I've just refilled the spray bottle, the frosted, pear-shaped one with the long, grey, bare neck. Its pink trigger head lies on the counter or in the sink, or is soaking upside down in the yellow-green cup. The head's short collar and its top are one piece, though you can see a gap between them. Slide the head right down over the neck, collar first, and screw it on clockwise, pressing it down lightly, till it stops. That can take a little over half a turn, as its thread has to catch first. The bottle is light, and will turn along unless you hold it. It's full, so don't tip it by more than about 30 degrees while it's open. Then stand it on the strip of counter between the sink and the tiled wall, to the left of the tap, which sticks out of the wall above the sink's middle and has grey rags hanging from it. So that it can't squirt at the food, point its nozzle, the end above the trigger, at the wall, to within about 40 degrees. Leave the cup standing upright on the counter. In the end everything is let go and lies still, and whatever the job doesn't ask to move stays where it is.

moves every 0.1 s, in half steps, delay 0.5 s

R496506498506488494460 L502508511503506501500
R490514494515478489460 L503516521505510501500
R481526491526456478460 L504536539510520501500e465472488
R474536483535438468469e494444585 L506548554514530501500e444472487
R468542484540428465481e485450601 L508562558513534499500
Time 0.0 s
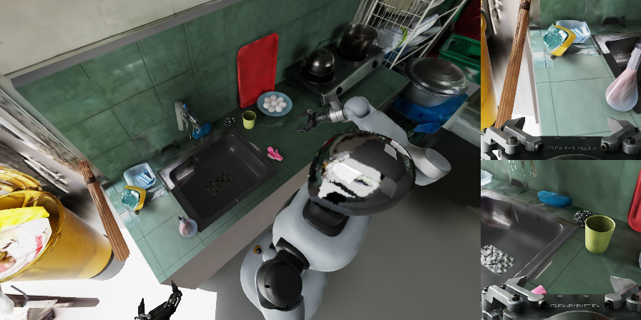C558 R566718439422559522529501596102e674680349 L425719257462560571587498549102e537685173

R467546482543424463490 L508560560516534500500
R464544482543422463500 L507560563516534500500
R463542480543422463500 L506562561516534500500
R462542478543422463500e456496595 L507562563517536502500
R461542477543422463500e450502592 L505564560514534501500
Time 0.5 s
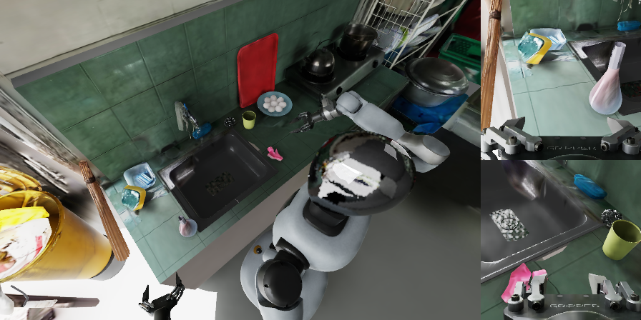C558 R562724436428569509490477597049e673673361 L426726267474552581595497532102e529682171

R458540476543422463500 L505564560514534501500
R459542473543422463500 L505564560514534501500
R461544472542422464500 L505562555512530500500
R462548471539424463500 L504560551508526502500
R469554479531440470500 L506548545504518502500
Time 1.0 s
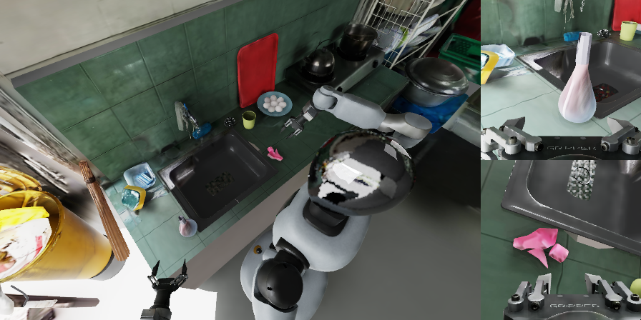C558 R555736433455589500423461551042e664668386 L429740285503538592600496499102e503684174

R474558483522454478500 L510536557505512501500e501606530
R487548489509476488500 L505514548
R493538492500492496500 L502504524
R500520500 L499502510
R502508499 L503500505
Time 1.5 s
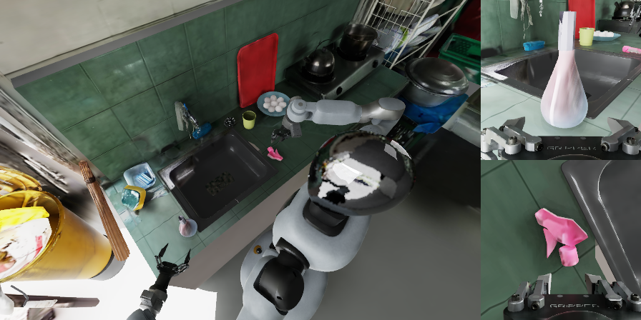C558 R546747430482597517404486478042e649666406 L432753300527528592596499472102e473680185

L501500502
hold
hold
hold
R501510502 L502504508
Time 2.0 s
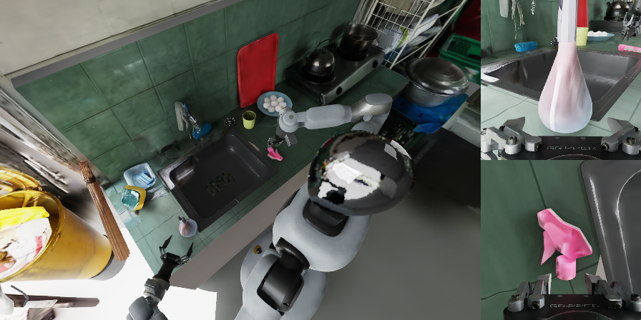C558 R543755428486597521407495463042e642666413 L433756308530526592595500469102e473693189

R501518506497500502500 L505508516
R501528509494500501500 L511512535
R503536512496500500500 L516514546
R499538510 L520510553
R499536505 L518510554
R498526504 L514506540
R499518503 L511504526
R499508503 L504502514
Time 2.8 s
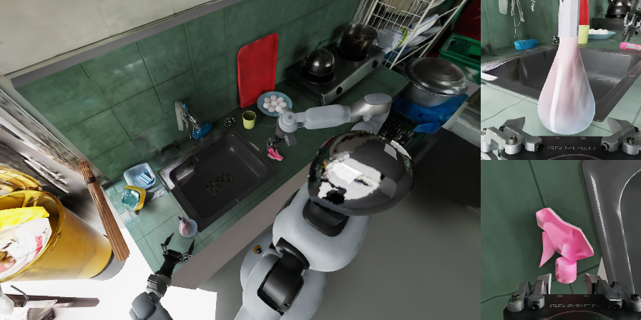C558 R543760430485597518408493463042e641666413 L435759312530526592595500469102e473697190

L501500506
hold
hold
hold
R500502500500500500460 L500500500500500500460
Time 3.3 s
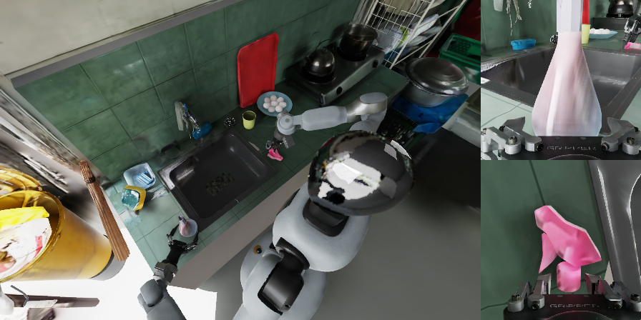C558 R542766431485597518408493462042e639667414 L438761322530526592595500469102e474703194

R500502500500500500460 L500500500500500500460
R502502499500500500470 L500500500500500500460
R502502499500500500472 L500500500500500500460
R502502499500500500472 L500500500500500500460
R502502499500500500472 L500500500500500500460
hold
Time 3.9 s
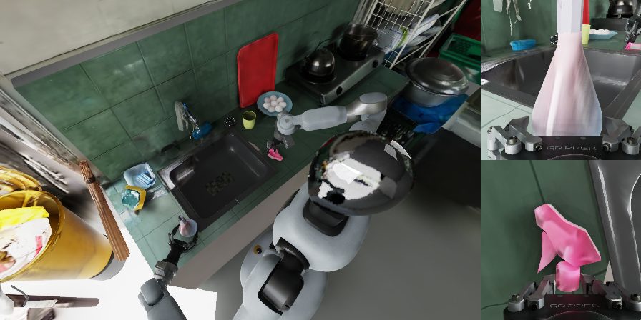C558 R542766431485597518408493462030e639667415 L438761322530526592595500469087e474704194

hold
R502492499 L500492500
R502482496 L500484500
R501460495498500501490 L506468503500504500490
R497442495498502501490 L513456506500508500490
R486432476487506501490 L539456514501520502490
R474432452472508500490 L560464523501530502490
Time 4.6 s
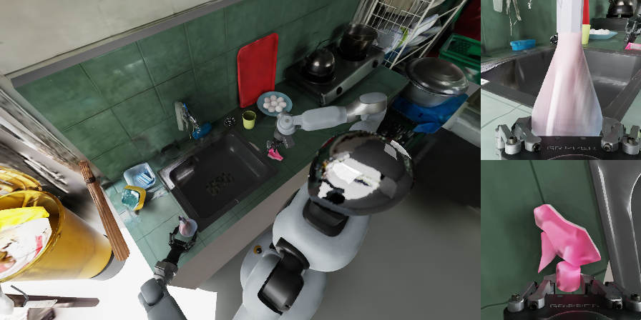C558 R542766431485597518408493462029e639667414 L438761322530526592595500469081e473703194

R459432434460512498490 L576476532502538499490
R452434417449514495490 L585480534502542499490
R447436410444516496490e444478535 L585482534502542499490
R448438412444518496490e447474529 L584482532501542502490
R453440412443518494490 L585484534501544502490
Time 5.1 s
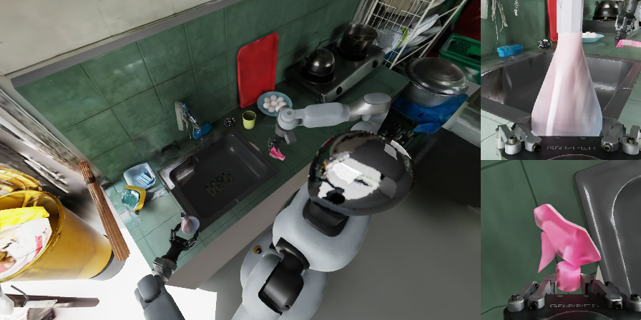C558 R543756424487599508406491466029e640666414 L444754324539527588591500460081e471702195

R454442409443518494490 L585482534502544499490
R454444406442518492490 L585482534502542499490e458514578
R457446402440518493490 L585484531500542500490e435474575
R455448403440518493490 L586484528500544500490
R459448401440516493490e468498512 L585488527500546500490
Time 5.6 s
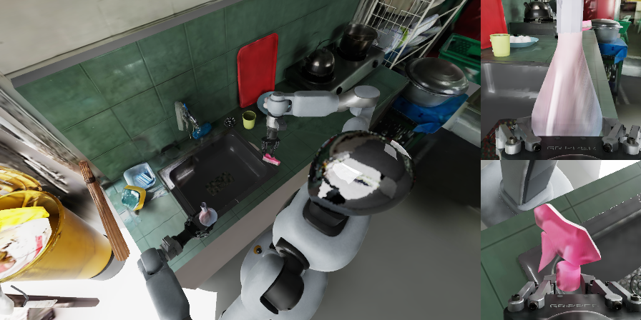C558 R532740398490591460402483487029e628663421 L466750331569527567569500428081e465711209

R460450403442514492490e468498512 L581488527500542500490e431438603
R463452408447514492490 L575490526498540501490
R472466433462510494490 L555496519498530501490
R485480451475506496490 L537496511500520500490
R493488476487502498490 L513500502498508501490
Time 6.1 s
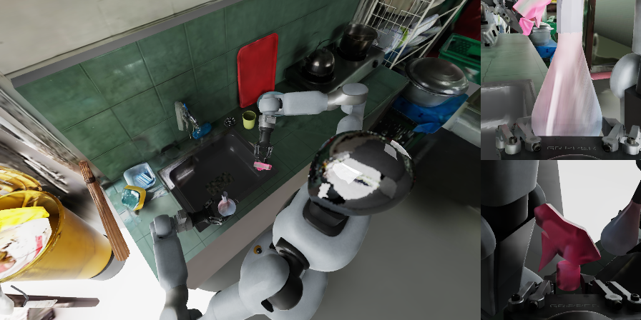C558 R520724372483557419401488512029e619664425 L489746340590525535536500407081e452710230

R501496490e494490501 L504500500
R501496497e496488500 L500498500
R498496501
R498496501
R498496501
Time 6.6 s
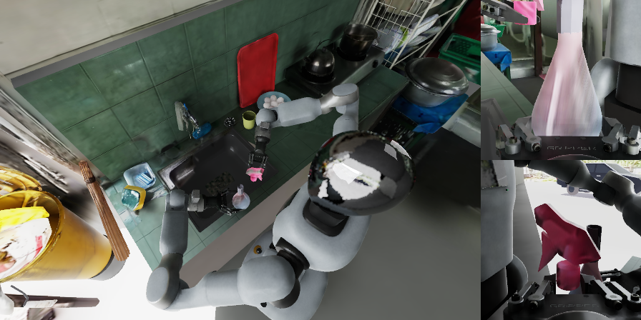C558 R512715355476526406403500524029e614665427 L504744344596526510510500401081e441700251

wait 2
R497482499
R495466496
R492440491499500503490
R491424489 Le489472509
R477428476499500503490 L500500500501500497490e485466511
R466442466 L499506498
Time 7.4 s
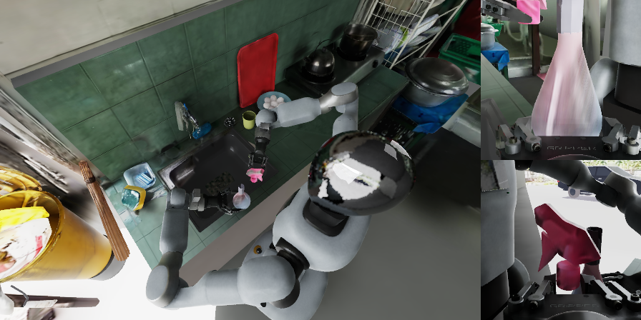C558 R512714354477525406403501524029e613664427 L504744344596526509510499400081e440699252

R462464455 L500506500
R459476454
R464492458 L503498501e488468512
R471502466 Le487464514
R482512478
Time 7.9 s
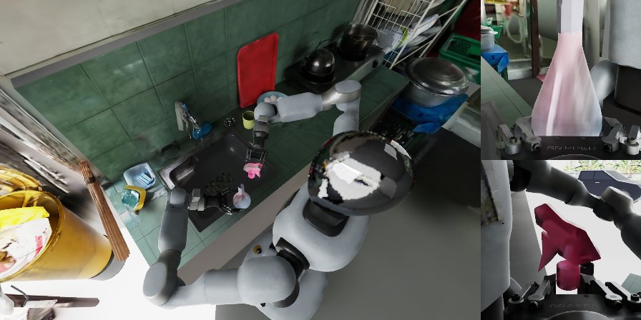C558 R508699351476524406403500525029e612661427 L504744344596525509509500400081e439695253

R489516485
R494518494
R499520498 Le491470512
R501524502 Le490466515
R500528500
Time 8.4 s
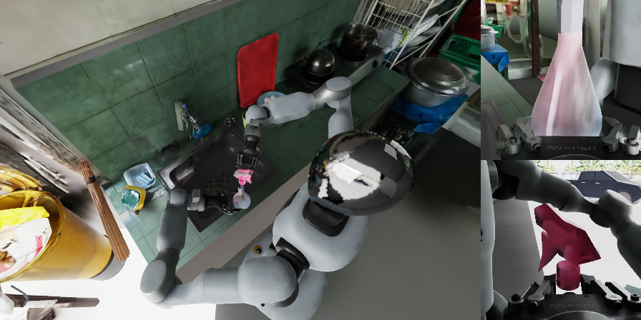C558 R499696341476524406403500524029e602659430 L504744344596525509510500400081e438692254

R500532500
R502534499
R505538497499498498490 L503500498501504497490e493474520
R507542496499496498490 L505500497502506499490e494472525
R507540496499496498490 L501504495499506503490
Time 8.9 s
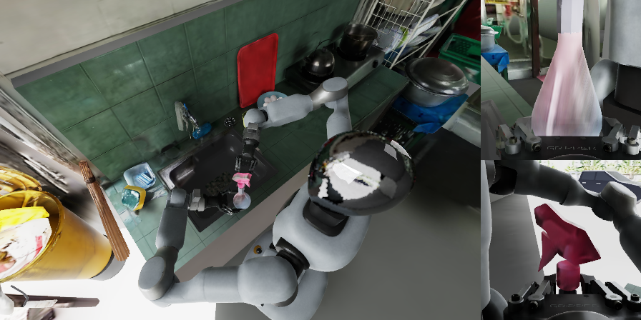C558 R498699340477524406403499524029e600660430 L504744344596525509510500400081e437688255

R505534497499496498490e480496502 L503502494498506501490
R506528499e482490501 L504500495
R504524500502498499490 L503496501
R501518502 L502492503e496480514
R501516502 L502492503e496480514
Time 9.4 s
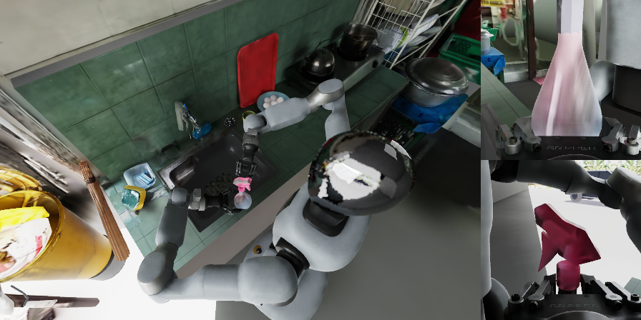C558 R498707339478523405402499522029e597662430 L505744344597524507507500400081e436685258

R502514503 L502490503
R502514503 L503490505
R502516503 L503490505
R502516503 L502492503
R502516503 L500494504
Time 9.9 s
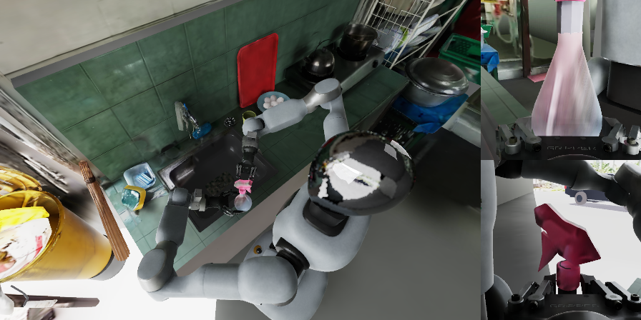C558 R499710338481522404402499520029e595661431 L506745342597525504504499400081e436684260

R502516503 L500494504
R502518503 L500494504
R502518503 L499496503
R502518503
R503520505
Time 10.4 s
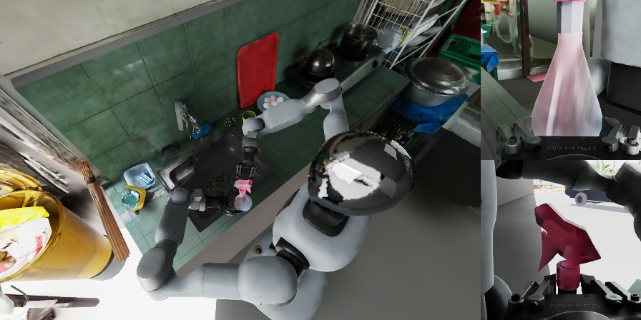C558 R499710338481522404402499520029e595661431 L506745342597525504504499400081e436683260

R503520505
R503520505
R502514503 L501506497
L498520489
L497518490
L498512492
L499508494
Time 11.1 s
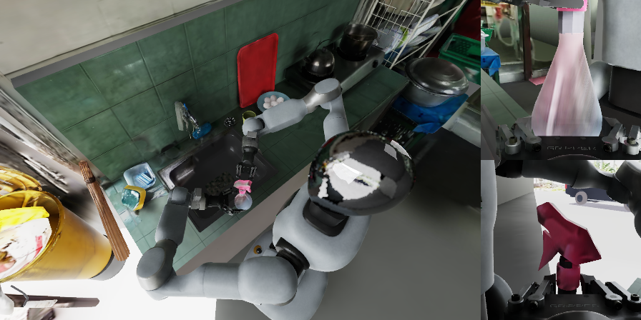C558 R499711339481523405402499520029e595661431 L506742344597523505505500400081e435683260

L500504496
L498502497
hold
R500510500
R500520500
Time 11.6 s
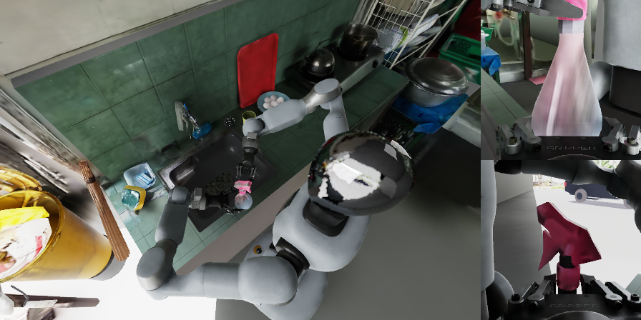C558 R499712339481523405402500520029e594662431 L506743343597524505505500400081e435683260

R498522501
R498518501
R491514508502506499490 L492500507500494500490e496486498
R483512515502512499490e506488499 L484498516502484499490e496484486
R469508525502524499490e521486497 L473496530502472499490
R464506530502530499490 L467492535502464499490
R464504533501532497490 L466492536502460499490
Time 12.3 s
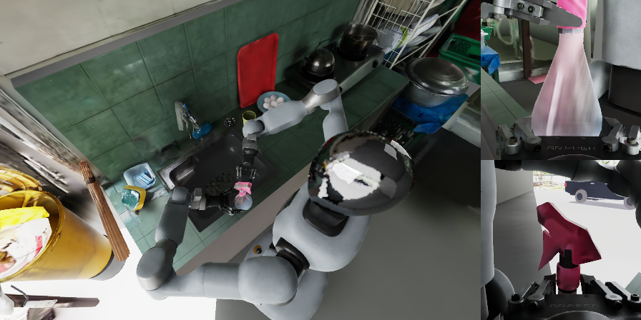C558 R500715338481523405402499520029e594662431 L506744343597524504505499400081e435682260

R465506532501530497490 L467492535502460499490
R465504532500530500490 L466492534502462499490
R464504530500530500490 L468494533500462500490e511508436
R466504529499530498490 L467496531500462500490e515512435
R466502529499530498490 L470494532502462499490
